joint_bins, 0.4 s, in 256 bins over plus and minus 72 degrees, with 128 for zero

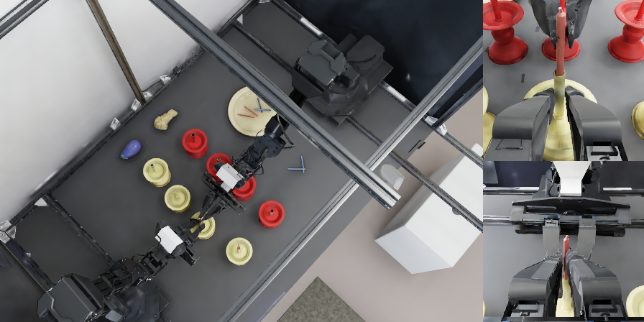R joints 1 26 17 0 -31 -1, -11 142 162, -1 98 -19, 100 2 1, 3. L joints -3 -9 79 0 -48 0, -9 159 103, -3 -93 -37, -100 3 0, 9. Camera -250 230 1462, 20 -20 -96, -72 -69 0

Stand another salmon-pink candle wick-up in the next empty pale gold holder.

128 128 128 128 129 128 64 128 128 128 128 128 128 0
